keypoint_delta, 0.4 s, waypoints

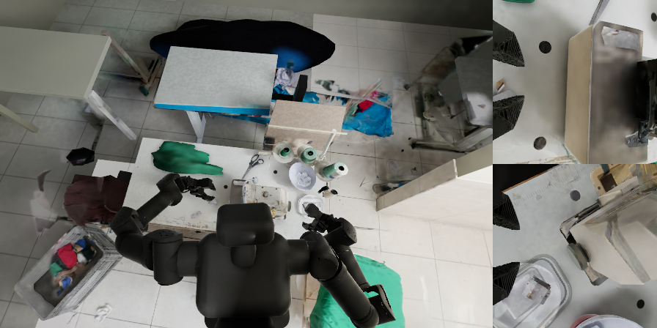R 314 1314 162, -27 94 22, 63 0 78, 42. L -195 1368 316, 51 86 -4, -6 -1 -100, 38. Camera 1451, -1 94 34, 100 1 0

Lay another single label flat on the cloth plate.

R500500500497500497503500504 L480537468499502497499501506
